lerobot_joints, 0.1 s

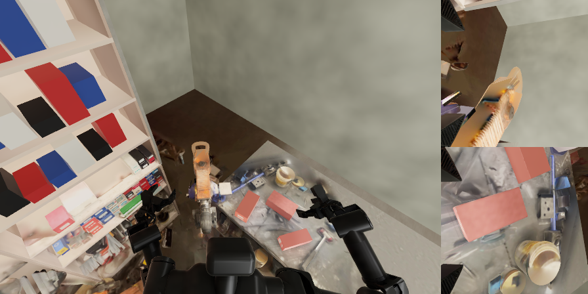R joints 23 -77 -48 -125 -56 76 37, 421 -409 190, 48 26 -84, 56 -83 6, 103. L joints -2 8 31 -147 -9 69 -53, 477 350 206, 93 -22 -29, -23 -97 0, 103. Camera -62 17 1206, 65 4 -76, 7 -100 1
{"right_j1.pos": 22.7, "right_j2.pos": -76.8, "right_j3.pos": -48.1, "right_j4.pos": -124.6, "right_j5.pos": -55.7, "right_j6.pos": 75.6, "right_j7.pos": 36.9, "right_grip.pos": 100, "left_j1.pos": -2.4, "left_j2.pos": 7.7, "left_j3.pos": 30.5, "left_j4.pos": -146.6, "left_j5.pos": -9.3, "left_j6.pos": 68.7, "left_j7.pos": -53.0, "left_grip.pos": 100}

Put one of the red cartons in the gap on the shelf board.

{"right_j1.pos": 23.1, "right_j2.pos": -94.9, "right_j3.pos": -38.3, "right_j4.pos": -115.7, "right_j5.pos": -67.7, "right_j6.pos": 69.1, "right_j7.pos": 30.7, "right_grip.pos": 100, "left_j1.pos": -2.4, "left_j2.pos": 7.7, "left_j3.pos": 30.5, "left_j4.pos": -146.6, "left_j5.pos": -9.3, "left_j6.pos": 68.7, "left_j7.pos": -53.0, "left_grip.pos": 100}
